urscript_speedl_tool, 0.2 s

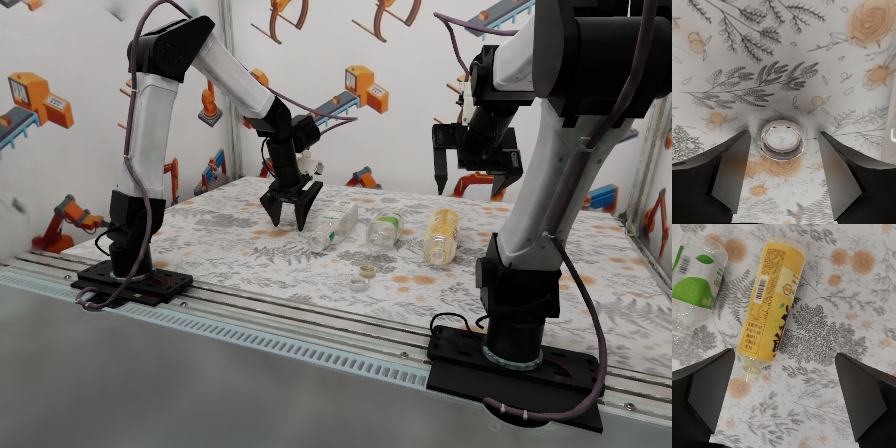R 244 207 773, 3 69 72, 100 0 -4, 94. L -108 341 952, 15 94 30, 89 1 -45, 64. Camera 358, 0 34 94, 100 0 0

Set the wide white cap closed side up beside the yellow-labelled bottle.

speedl(in_tool([-0.001, 0.004, 0.001, -0.01, 0.00, 0.00]), a=5) # right
rq_move(5) # right
speedl(in_tool([0.000, -0.006, 0.000, 0.01, -0.01, 0.00]), a=5) # left
rq_move(86) # left
